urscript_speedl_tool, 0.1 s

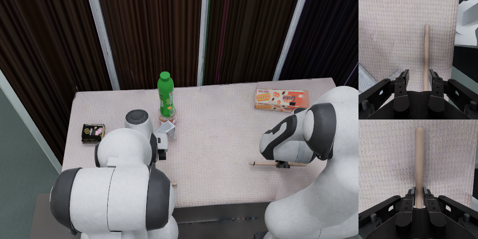R 411 1181 627, 0 100 -1, -3 -1 -100, 14. L -123 1111 567, 1 100 -1, 8 -1 -100, 40. Camera 1229, 0 81 58, 100 0 0

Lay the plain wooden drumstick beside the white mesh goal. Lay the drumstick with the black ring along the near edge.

speedl(in_tool([-0.143, 0.040, 0.000, 0.00, 0.02, -0.08]), a=5) # right
rq_move(254) # right
speedl(in_tool([0.000, 0.000, 0.000, 0.00, 0.00, 0.00]), a=5) # left
rq_move(135) # left
